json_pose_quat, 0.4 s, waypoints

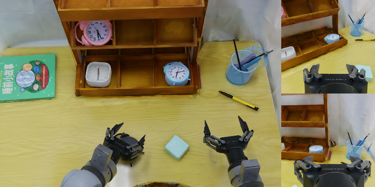R 424 -231 163, 95 12 -29, 12 -99 1, 102. L 398 38 136, 74 -42 -52, -51 -86 -2, 77. Camera -1 20 1167, 45 0 -89, -1 -100 0
{"right": {"position": [0.424, -0.231, 0.163], "rotation": [0.035, -0.801, -0.052, -0.596], "gripper": 0.102}, "left": {"position": [0.398, 0.038, 0.136], "rotation": [0.118, 0.841, -0.234, 0.473], "gripper": 0.077}}

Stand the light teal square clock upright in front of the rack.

{"left": {"position": [0.336, -0.065, 0.056], "rotation": [0.151, 0.845, -0.327, 0.395], "gripper": 0.076}}
